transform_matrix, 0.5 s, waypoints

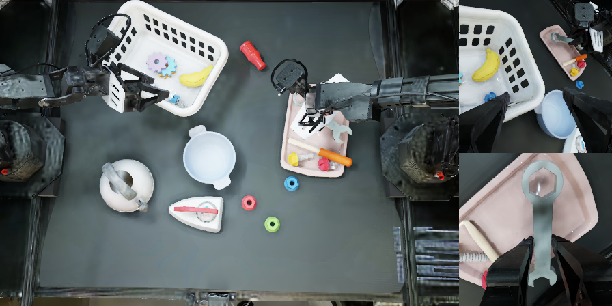R 93 -233 55, 17 -15 -97, 71 -67 23, 19. L 113 127 181, 27 -81 -52, -64 -55 54, 61. Camera -200 -29 998, 21 1 -98, 1 -100 -1
right matrix: 0.682 0.711 0.169 0.093 0.731 -0.666 -0.151 -0.233 0.006 0.227 -0.974 0.055; gripper: 0.019
left matrix: 0.720 -0.641 0.265 0.113 -0.189 -0.549 -0.814 0.127 0.668 0.536 -0.517 0.181; gripper: 0.061

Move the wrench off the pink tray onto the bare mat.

right matrix: 0.695 0.714 0.090 -0.043 0.719 -0.691 -0.075 -0.234 0.009 0.117 -0.993 0.089; gripper: 0.000
left matrix: 0.720 -0.642 0.265 0.113 -0.188 -0.548 -0.815 0.127 0.668 0.537 -0.515 0.181
